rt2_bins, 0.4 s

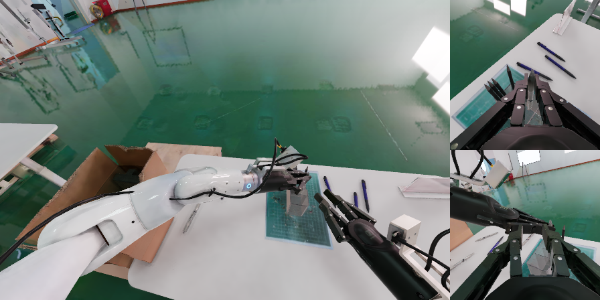R 478 -134 232, 79 61 -6, 58 -78 -24, 31. L 574 -105 170, 50 -70 -51, -78 -62 9, 10. Camera 215 21 707, 61 26 -75, 25 -96 -12

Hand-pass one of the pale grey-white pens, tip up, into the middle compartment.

0 128 128 128 128 128 128 169 125 127 103 128 128 128 255
